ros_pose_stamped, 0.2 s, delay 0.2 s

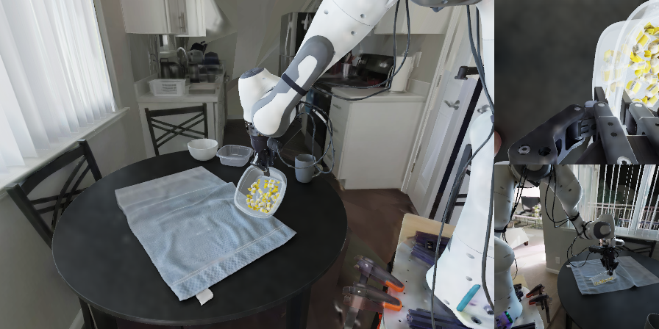R 557 -119 164, -3 -29 -96, 8 95 -29, 15. Camera 170 598 567, 50 -76 -42, -83 -55 0
pose: {position: {x: 0.5567, y: -0.1187, z: 0.1642}, orientation: {x: -0.043, y: -0.988, z: 0.146, w: 0.008}}
gripper: {position: 0.0155}

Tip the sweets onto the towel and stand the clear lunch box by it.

pose: {position: {x: 0.5622, y: -0.1164, z: 0.1773}, orientation: {x: -0.077, y: -0.961, z: 0.265, w: 0.021}}
gripper: {position: 0.0000}
